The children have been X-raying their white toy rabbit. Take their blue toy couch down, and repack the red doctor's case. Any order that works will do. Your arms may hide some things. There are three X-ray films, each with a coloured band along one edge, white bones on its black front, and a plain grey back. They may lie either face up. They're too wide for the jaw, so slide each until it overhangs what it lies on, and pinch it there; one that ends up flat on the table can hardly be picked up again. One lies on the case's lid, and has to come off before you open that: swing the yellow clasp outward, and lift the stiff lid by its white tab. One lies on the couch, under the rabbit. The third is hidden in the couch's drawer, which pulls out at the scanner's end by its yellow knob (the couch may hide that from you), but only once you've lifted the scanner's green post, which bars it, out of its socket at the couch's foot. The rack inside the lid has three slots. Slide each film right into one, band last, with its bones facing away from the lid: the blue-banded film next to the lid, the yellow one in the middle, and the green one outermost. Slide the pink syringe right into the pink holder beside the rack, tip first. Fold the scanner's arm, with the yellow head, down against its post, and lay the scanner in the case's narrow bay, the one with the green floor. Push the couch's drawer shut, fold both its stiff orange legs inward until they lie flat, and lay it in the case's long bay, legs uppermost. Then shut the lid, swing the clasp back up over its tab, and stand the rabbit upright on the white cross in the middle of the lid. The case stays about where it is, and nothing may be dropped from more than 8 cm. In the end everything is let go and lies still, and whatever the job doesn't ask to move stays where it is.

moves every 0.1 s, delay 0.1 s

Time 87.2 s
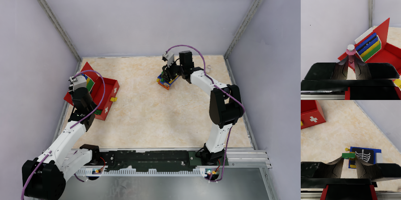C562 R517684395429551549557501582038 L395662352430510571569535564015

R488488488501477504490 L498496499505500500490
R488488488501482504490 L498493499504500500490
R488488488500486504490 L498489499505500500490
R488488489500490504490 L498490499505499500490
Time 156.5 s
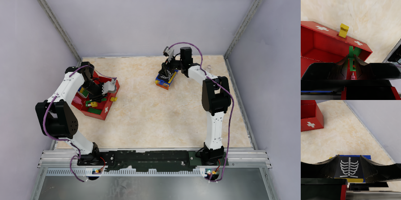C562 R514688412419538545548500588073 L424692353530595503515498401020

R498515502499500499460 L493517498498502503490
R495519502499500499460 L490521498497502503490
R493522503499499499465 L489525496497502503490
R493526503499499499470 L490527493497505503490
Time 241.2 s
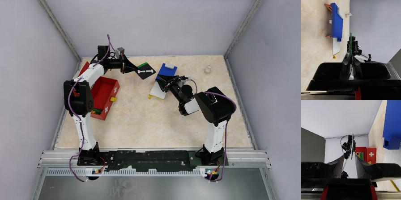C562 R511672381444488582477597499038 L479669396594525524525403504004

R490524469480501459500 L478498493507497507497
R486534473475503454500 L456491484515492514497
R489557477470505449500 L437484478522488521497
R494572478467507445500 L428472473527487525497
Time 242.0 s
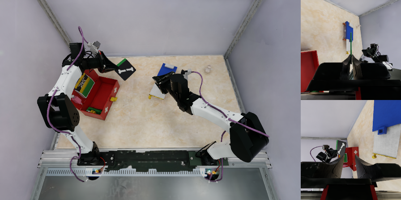C562 R505664370462534586538591480038 L450657388576539551556420478004

R517594464474498436500 L432487473516496537497
R520591463476496435500 L431483473514498538497
R522580463480493437500 L432479471512500540497
R525566464484491440500 L432478469510502540497
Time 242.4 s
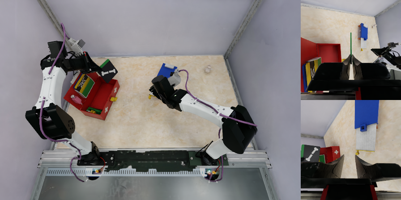C562 R504679364486559580574560469038 L428652382556553564581448472004

R526559469487491445500 L439484470506503537497
R527557472488491449500 L445490470502503533497
R531560476487492456500 L458499475499502525497
R534561478487493463500 L469504480498502518497
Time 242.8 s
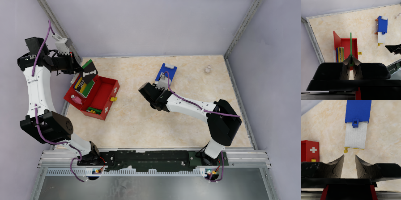C562 R505690359506564577593524473038 L408647376536564568593481469004

R533554486489496472500 L480511484497501511497
R530548491490498479500 L487516487497501506497
R526544492491498483500 L493515489497500503497
R522541490491498485500 L495512492
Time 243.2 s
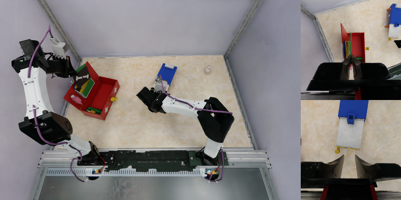C562 R508698359514563576596509475038 L401651371529569566595490469004

R514529487490497489500 L497502499501500501497
R504519484490495493500 L499496504504500501497
R505518484490496493500 L501496504504500500497
R505519484490496493500 L501496504504500500497
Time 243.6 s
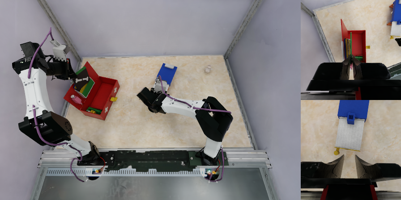C562 R508699360514563577597509475038 L400652371528570565595491469004

R507519485490496493500 L502497502
R507519485490496493500 L502497501
R507519485490496493500 L502497501
R507519485490496493500 L503497500
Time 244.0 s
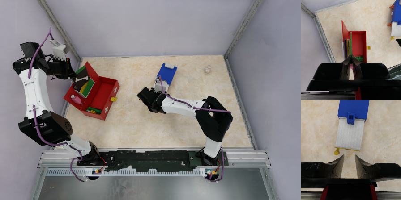C562 R508699360514563577597509475038 L400652371528570566595491469004

R507519485490496493500 L503497500
R508518486490497493500 L503497500
R509517487491498493500 L503497500
R508515489493498493500 L502497501
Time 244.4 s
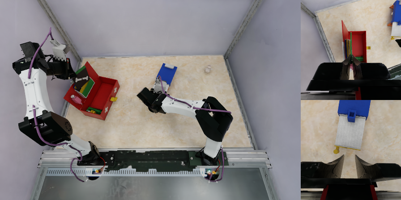C562 R508701359513565575597507477038 L400652371528570566595492469004

R507513492494499494500 L502497501
R507512493495499495500 L502497501
R507512493495499495500 L502497501
R507511494496499495500 L502497501
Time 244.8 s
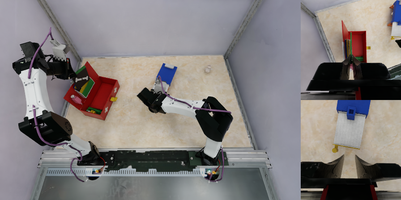C562 R508701358513566574597506478038 L400652371528570566595492469004

R507511494496500495500 L503497500
R507511494496500495500 L503497500
R507511494496500495500 L503498500
R507511494496500495500 L502499500
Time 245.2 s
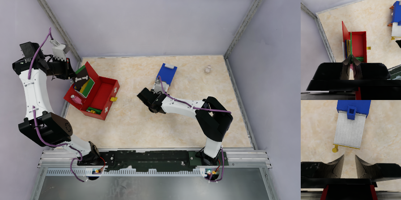C562 R508701358512567574597506478038 L400652371527569567595493469004

R507511494496500495500 L502500500
R507511494496500495500 L502500500
R506510495496500495500 L503500500
R505508496497500497500 L502500500
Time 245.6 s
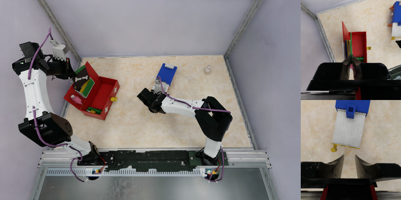C562 R509703357514567572598503478038 L400651371527569567595493469004

R503504498 L502500500
L503500500
L502500500
L503500500
R507504503499500499462 L505503502
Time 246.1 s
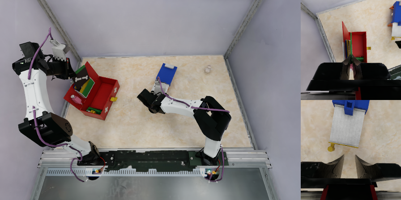C562 R509704356515569571598501478038 L400652371527569567595493469004

R513509506499501498462 L507505504499501498497
R515515510498500498476 L505504504
R516520513498500497500 L503502503500500499497
R515519520 L502502503
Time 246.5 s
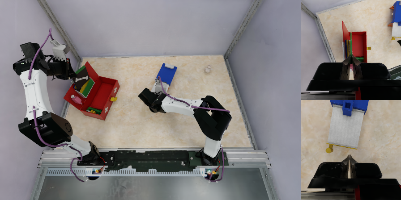C562 R512705358516569570598500478000 L400652372527569567595493469004

R513515525 L502502503
R509505533501498502500 L503502502
R505494541503498504500 L503502502
R504492544504498504500 L504502501
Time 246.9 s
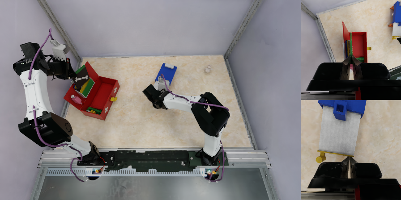C562 R517710364518571568597496478000 L400652372527568568595493469004

R503491546505498504500 L503502501
R504493544505498504500 L504502501
R506495542504498503500 L504502501
R507495543504498503500 L504502501
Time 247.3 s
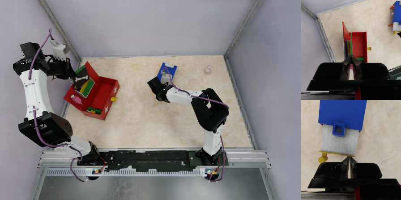C562 R520709375517571568598498478000 L400652372527568568595493469004

R507495543504498503500 L503502501
R507495543504498503500 L503502501
R507495542504498503500 L504502501
R503494532504498502500 L504502501
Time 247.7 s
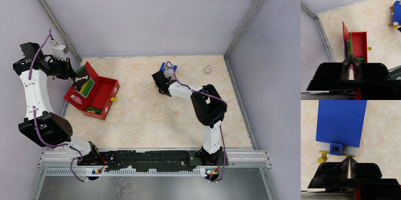C562 R524710386516571568598499478000 L400652372527568568595493469004

R500494522504499502500 L504502501
R495483497504499501500 L503502501
R492473478503500500500 L503502501
R490463470503501502500 L503502501
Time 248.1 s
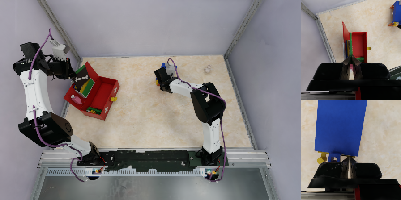C562 R526710390516572568598498479000 L400652372527568568595493470004

R491454464503502505500 L503502501
R500458480504505518500 L503502501
R513470496503508530500 L503502501
R522487506500508538500 L503502501
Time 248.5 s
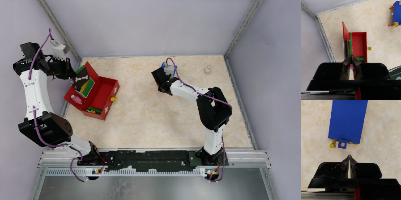C562 R522700381510572569598505480000 L400652372527568568595493470004

R524496515500507543500 L503502501
R517495518502504547500 L502501501
R507489519506501549500 L502501501
R503488520507499550500
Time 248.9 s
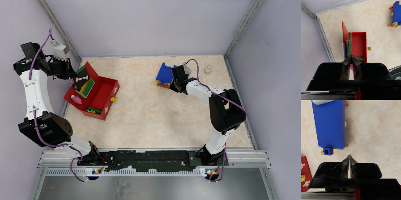C562 R535704383493577564587535467000 L400652372527568568595492470004

R504489521509497550500
R507486522511495549500
R509487522512493549500
R512489521512489548500
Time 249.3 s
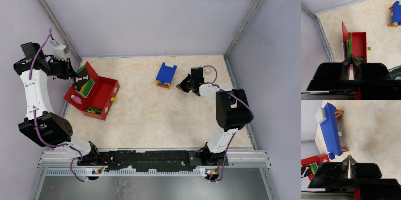C562 R543705389466566567562569463000 L400652372527568568595492470004

R514487519514486547500
R512479522517483541500
R509471525520482536500
R496467524520483526500
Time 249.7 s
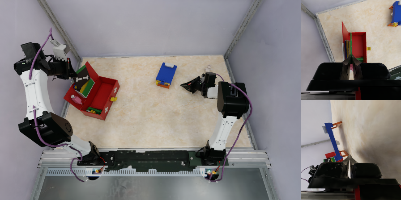C562 R551711396441544568529590466000 L400652372527568568595492470004

R487467521520486519500
R477473510516488512500
R472481505512490508500
R473486502509491505500
